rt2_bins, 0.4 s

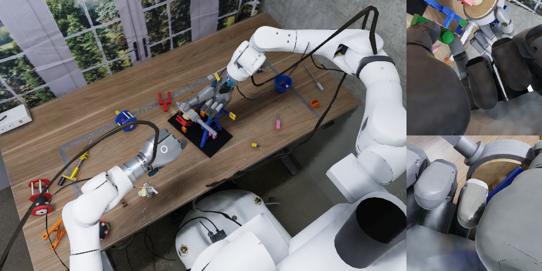R 489 11 236, -22 90 -37, -9 36 93, 77, tips -69 -111 238, -70 -206 237, -24 -130 145, -1 -129 144, 15 -132 138. L 392 131 265, 50 -34 -80, 24 -83 50, 12, tips -51 158 218, -52 178 219, -26 152 124, -7 162 127, 13 158 114. Camera -15 290 1093, 42 -27 -87, -54 -84 0

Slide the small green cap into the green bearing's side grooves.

0 133 120 126 129 127 131 160 128 128 128 128 128 128 128 128 128 128 128 128 128 128 128 128 128 128 128 128 128 255 128 128 128 128 128 128 128 128 128 128 128 128 128 128 128
